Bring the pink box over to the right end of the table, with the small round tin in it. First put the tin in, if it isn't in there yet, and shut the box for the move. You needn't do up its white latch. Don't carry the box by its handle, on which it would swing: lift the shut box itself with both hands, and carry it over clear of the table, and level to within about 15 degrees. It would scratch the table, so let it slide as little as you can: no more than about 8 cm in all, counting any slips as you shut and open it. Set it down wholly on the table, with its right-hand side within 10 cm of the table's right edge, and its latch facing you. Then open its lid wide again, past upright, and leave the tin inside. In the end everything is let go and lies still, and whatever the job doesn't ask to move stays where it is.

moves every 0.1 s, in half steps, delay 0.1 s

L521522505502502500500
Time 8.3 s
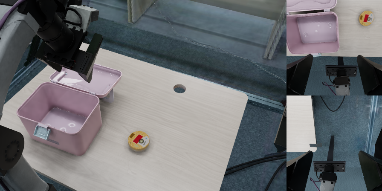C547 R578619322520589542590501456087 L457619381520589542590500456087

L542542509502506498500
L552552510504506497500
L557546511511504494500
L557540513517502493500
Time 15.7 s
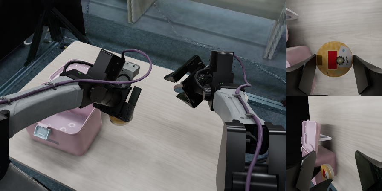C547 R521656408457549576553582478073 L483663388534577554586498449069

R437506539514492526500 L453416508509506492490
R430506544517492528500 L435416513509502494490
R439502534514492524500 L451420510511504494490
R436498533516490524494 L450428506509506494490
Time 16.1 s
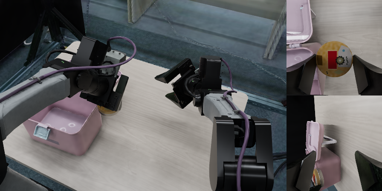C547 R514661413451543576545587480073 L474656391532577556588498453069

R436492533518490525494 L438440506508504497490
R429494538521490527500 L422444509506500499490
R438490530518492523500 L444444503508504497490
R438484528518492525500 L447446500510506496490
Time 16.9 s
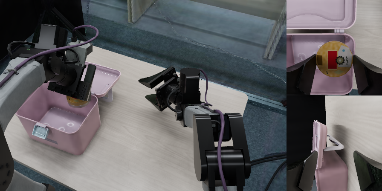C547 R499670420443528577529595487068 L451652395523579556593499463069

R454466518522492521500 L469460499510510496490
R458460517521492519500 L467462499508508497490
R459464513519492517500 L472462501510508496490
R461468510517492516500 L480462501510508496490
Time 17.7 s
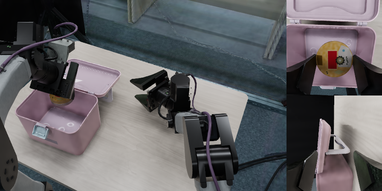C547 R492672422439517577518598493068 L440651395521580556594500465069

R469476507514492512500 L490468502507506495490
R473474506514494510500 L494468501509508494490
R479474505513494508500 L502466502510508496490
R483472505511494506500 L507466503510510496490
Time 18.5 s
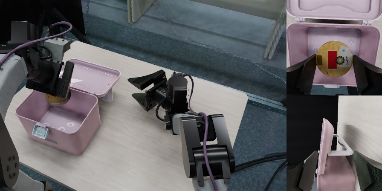C547 R490671423438512577515599496068 L437650396521580556594499465069

R489488498505496503500 L504480499506506497490
R494494499 L501488496
L501492496
L500492498
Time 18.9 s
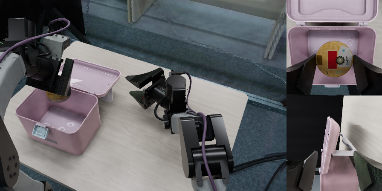C547 R488669423436508576513599500068 L438648396525578557593499462069

L500492500
L500496500
hold
hold
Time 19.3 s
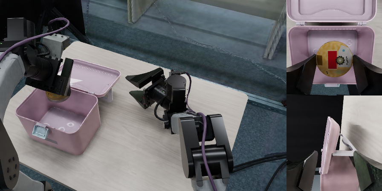C547 R488669423436508576513599500068 L438647396525578558592499462069

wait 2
L494530503
L492560503
L491578506
L491594508
L492592515
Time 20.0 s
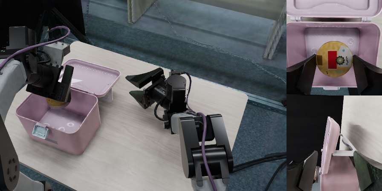C547 R488669423436508576513599500068 L437653394524579556593498463069

L493596519508502501490
L495600519506502501490
L497602519506502501490
L497592519
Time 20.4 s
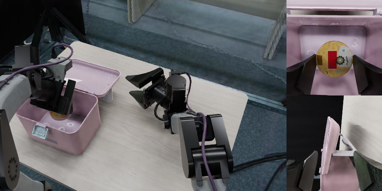C547 R488669423436508576513599500068 L436668394524579557593498463069

L499590516
L499588516
L498582514
L500574510
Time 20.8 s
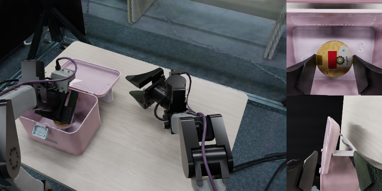C547 R488669423436508576513599500068 L436679395524579557593499462069

L499556508
L499546506
L500536502502500500514
L502532498500500500506
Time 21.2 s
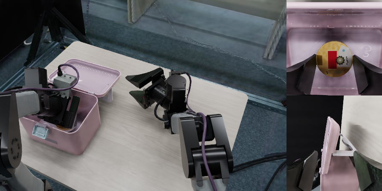C547 R488669423436508576513599500068 L436685396524578558593500462069

L501532494
L502534489
L504536485494500499500
L503536483491500497500
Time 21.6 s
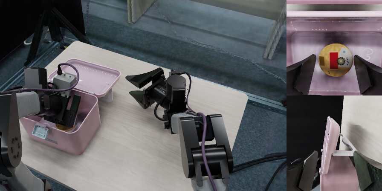C547 R488669423436508576513599500068 L436685398524576561593501462074

L502532486491500497500
L501518494496500499511
L500506498500500500511
L500500500500500500507
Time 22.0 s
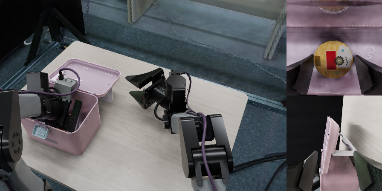C547 R488669423436509576513599500068 L436689396524578558593499462081

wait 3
L500470500
L500440500
L500392498502500498491
L498352500508500497491
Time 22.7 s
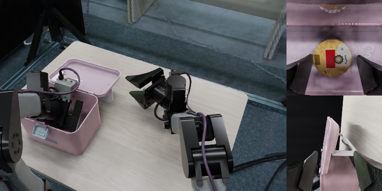C547 R488669423436509576513599499068 L436686396524578557593499462083

L487338492511500494480
L476348480511500490485
L444378479506502487479
L423398488508504485488
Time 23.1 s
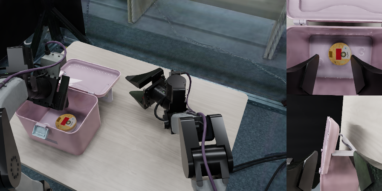C547 R488669423436509576513599499068 L431662399525570567593501465060

L418432497508508487486
L429466501506512487493
L446488503504514487500
L460502502508514489500
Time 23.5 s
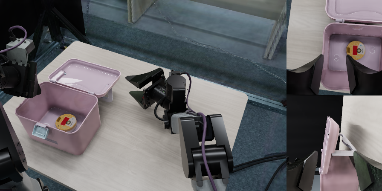C547 R488669423436509576513599499068 L415652400526565571595497468044

L470508505513512490500
L489524506511512494500
L499536508508510497500
L507542505506508497500
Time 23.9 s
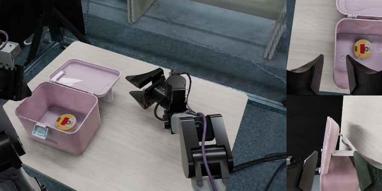C547 R488669423436509576513599499068 L408654401530561573594494466044

L505536505504506499500
L503526506504504501500
L501522506504504501500
L503522504
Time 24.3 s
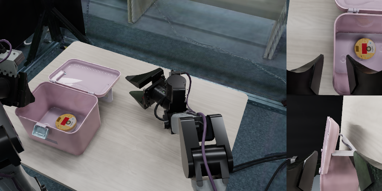C547 R488669423436509576513599499068 L409661401533561573593494464044

L503522504
L502520502502504500486
L502520502502502500486
L504518501502502500491
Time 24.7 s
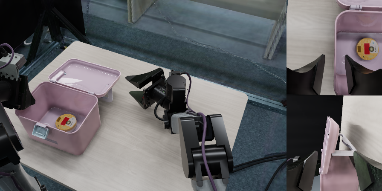C547 R488669423436509576513599499068 L409664401533560573593494463035

L504512501502502498479
L502506502502502498480
L502504502500502498488
L504504499
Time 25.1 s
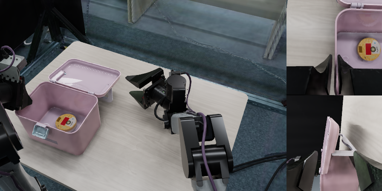C547 R488669423436509576513599499068 L409666401533560573593495463010

L504504499
L504502499
L504502499500502498490
L504502499500502500490
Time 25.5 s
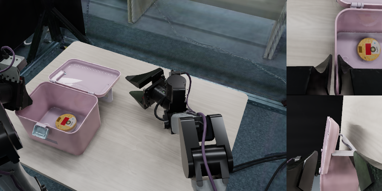C547 R488669423436509576513599499068 L409666401533560573593494463010

L502502498
hold
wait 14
R477502518
R453502538
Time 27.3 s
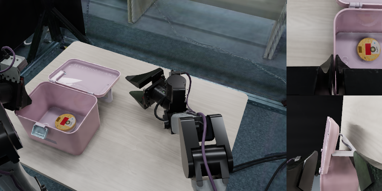C547 R488669423436508576513599500068 L409666401533559573592496461003

R455506534
R450522539
R453534548491504497500
R463534559491508497493
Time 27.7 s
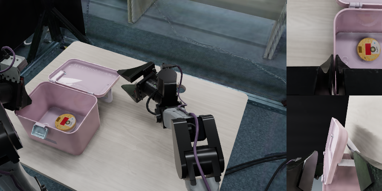C547 R480666428434505575512599504068 L409666401533559573592496461003

R466536552489508498493
R480512538503508491484
R493484530520508487488
R503460520533508480491
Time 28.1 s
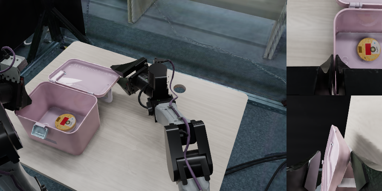C547 R474667436435504575513599506053 L409666401533559573592496461003

R505438515545506477500
R501424508553504475500
R500410502559502474500
R497396492563498476500
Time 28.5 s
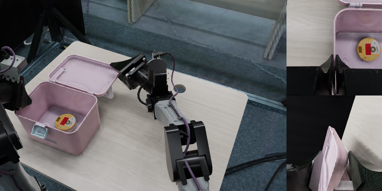C547 R474663438435501576522596517048 L409666401533559573592496462003

R492376485567494475500
R486360474571488476500
R480344465573482476500
R482348466562484482500
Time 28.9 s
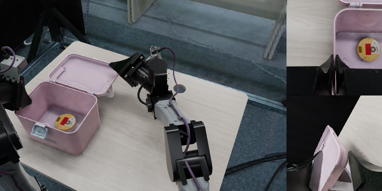C547 R474661438434496575535586536048 L409666401533559573592496462003

R483352468551486490500
R479342457555482487500
R479350459549482492500
R479360459544482495500
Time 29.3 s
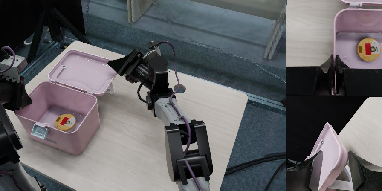C547 R473657437431492572541578548048 L409666401533559573592496462003

R474358450549478490500
R467356436556476481500
R470366438550476484500
R462362427556474481500
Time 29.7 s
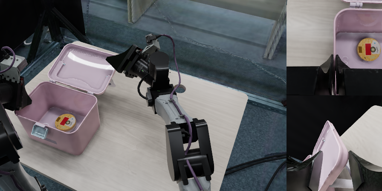C547 R473649435428487568544568558048 L409666401533559573592496462003

R456374416557472477500
R451392409558474470500
R446404401559474466500
R439410398561474466500
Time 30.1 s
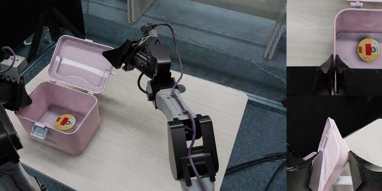C547 R471638429422483561546550573048 L409666401534559573592496461003

R441416398563476465500
R447424399563480465500
R454432402565484465500 L498500500500498498523
R458436403565486465500 L498500500500498498523
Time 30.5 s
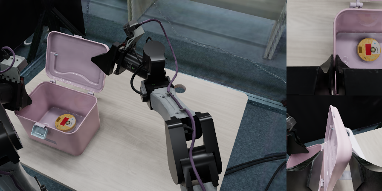C547 R463633418415486550546526585048 L409666401534559573592495462005

R461442407568488467500 L492476487500500502532
R463450409566490467500 L479446481507502507515
R468460418560492470500 L465420471510504511509
R474466427555494475500 L455394471516506514500
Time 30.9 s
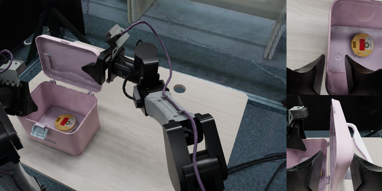C547 R457631407410489543543496590048 L410667396535563570593485466039

R479470434551496478500 L457384471519510515500
R481480434553498475500 L470412491510504500494
R479482431557498475500 L484442511504496485494
R478486427561500474500 L489466530498490472489
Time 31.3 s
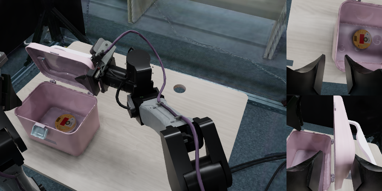C547 R454632399408493539539476589048 L403656392532561572594487469037

R478488429563500474500 L482484539494482464493
R482494436565504475500 L474490543494478461489
R487494445567506477500 L469486546494476461493
R493498455569508479500 L463492547496474462489
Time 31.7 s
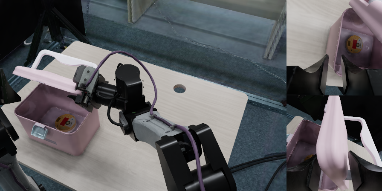C547 R448639386406499533529449581048 L403656395538560570592465480023

R495496458571508478500 L461498547496474462492
R498492464572508480500 L464510540496474462490
R498496464572508480500 L460512543498474464494
R504498465570508483500 L465508544501474467489
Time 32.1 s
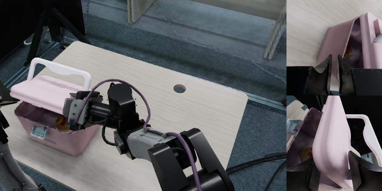C547 R445646381406503534521429567048 L401660398542559569583444498011

R512500464570506483500 L469506546501476467493
R529494465565506486500 L475500545501476467500
R543502465554506483500 L478502542500476465500
R557508466542506485500 L476498540500476465500
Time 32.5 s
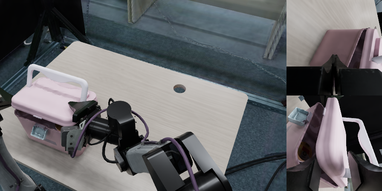C547 R446651375406501535513409539047 L400665401545555570565426517000

R562506472532506487500 L478498538501476467500
R553504477523506490500 L479498532502482475500
R554500483513506494500 L480498528503486481500
R550498484508504497500 L480498524504488485500
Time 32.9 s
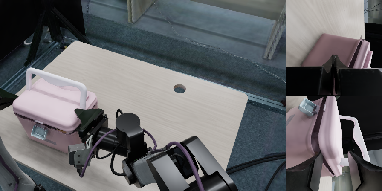C547 R452652370407501536508403524047 L399666404546552572547417529000

R548496484 L479500522506490487500
R542494485 L479500522507492491500
R534480484506500499500 L481500519507494493500
R530470483508498501500 L482502517507496495500
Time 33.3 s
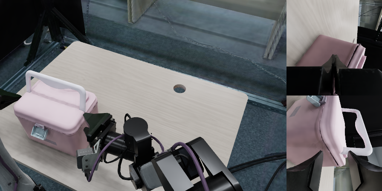C547 R457656370408504539507404526047 L399666406546550573537414536000

R524466484511498502500 L479502520506492489500
R518472485509498503500 L475504522503488481500
R514476486508498501500 L473504523503488481500
R514474488508498501500 L477502520504492489500
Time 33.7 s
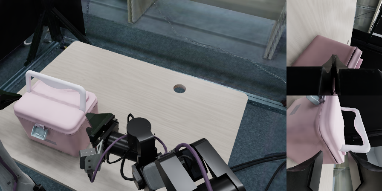C547 R459655369408504539507403525047 L398667407546548574525413541000

R514474488509498503500 L481496517510496498500
R514474488509498503500 L481492517513500506500
R511474490507498503500 L482494515513502508500
R505478495507498503500 L482496513514504510500
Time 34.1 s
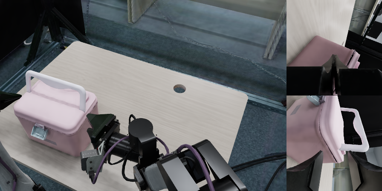C547 R460654368408503538507403524047 L398667408547548575518412545000

R504486497 L484496513514504510500
L484496511514502510500
L485494510511502508500
L489494508509502509500
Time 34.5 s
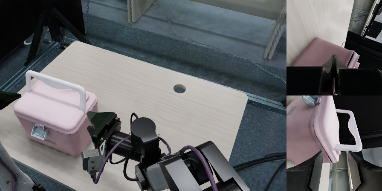C547 R460651368407501537508403522047 L397667409546546576519411542000

L495496505505502505500
L496498503
hold
hold
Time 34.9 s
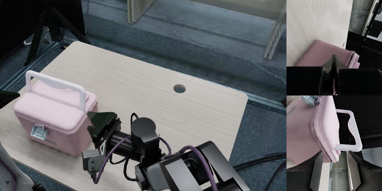C547 R460651368407501537508403522047 L396667409546545577521411539000

hold
hold
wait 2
R500502500462500514500 L504508497497502496500
R500502500422500529500 L508518497495502493500
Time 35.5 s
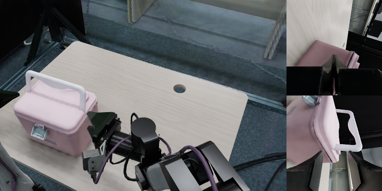C547 R460652368407501537508403523047 L395667409546544577522410539000

R500500500387500543500 L512526496494502489500
R498498500369500552500 L515528493493504485500
R492498503359498555500 L517528491493504485500
R490500502353498556500 L519528491493504485500
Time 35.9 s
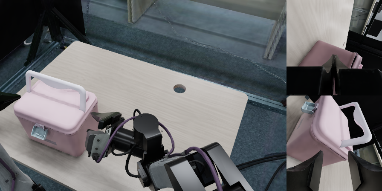C547 R461652368408500539525425562047 L396670410548544576519410540000

R494528511380502536508 L519526491493504485500
R497560519405504511508 L521526491493504485500
R497564517435502500505 L519518491494504487500
R498588523443504489510 L519520491494504487500
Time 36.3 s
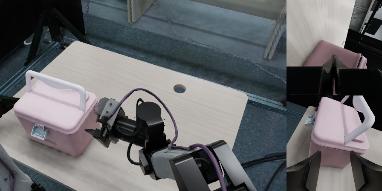C547 R462651369408502540537465586055 L397674409551543575516410541000

R501612528444506481510 L521520491494504487500
R500598524455504483506 L521516491494502487500
R504598524457506483510 L521518491494502487500
R508594523461506482510 L522516488494502487500
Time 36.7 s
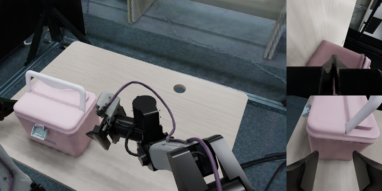C547 R462660373409515539537482591066 L397677409553542574513410542000

R504592528463506482506 L522522488492504485500
R506578523469506485500 L522518488492502487500
R507574517473506484510 L522516488492502487500
R507568517475506484510 L520512489494502489500
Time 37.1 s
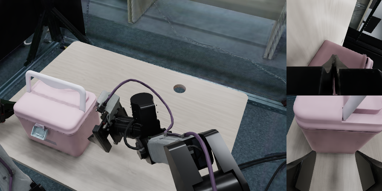C547 R462667375411523538537490592074 L398679409554541573511410542000

R505564519477506485507 L522512488494502489500
R505562519479506485500 L522514488492502489500
R507564517480506487500 L522514488492502489500
R507562517482506487500 L522514488492502489500
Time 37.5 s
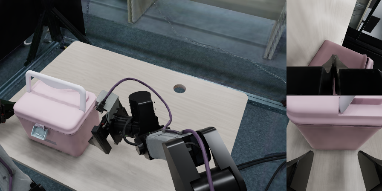C547 R463671377412530537537495593084 L398679409555541573510410542000

R507560517482506487500 L522516488492502487500
R507558515482506487500 L524514488492504487500
R506550513484506488500 L522512488492502489500
R506546511486506490500 L522508488494502491500
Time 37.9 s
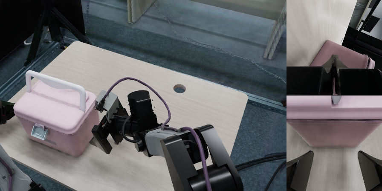C547 R463675378413534536538498593084 L398680408556540573509410543000

R506542509489506492500 L521506491494502491500
R504540510489504492500 L521506491494502491500
R504540510491504493500 L521506491492502491500
R504538510491504493500 L518506489492502491500
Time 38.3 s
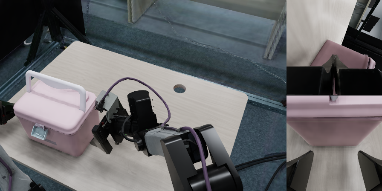C547 R463676378414535536538499592084 L399681408556540573509410543000

R505534505491504493500 L516506489492502491500
R503522504493504495500 L515506492495502493500
R501506504 L511504494
L508504497
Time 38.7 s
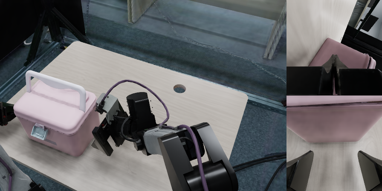C547 R464681379416540536540502592084 L400681407557540572506411545000

L504502499
hold
hold
hold
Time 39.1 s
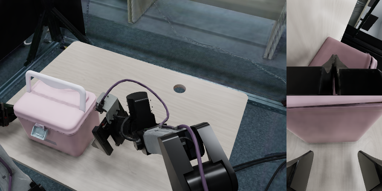C547 R464680379416540537541501591084 L401681407558540571505411546000

hold
R486494500501496504500 L513494490
R474490502503494508500 L527490479500502498500
R457482507506494513500 L543480475497506496500
R445474509509492521500 L548460482502510498500
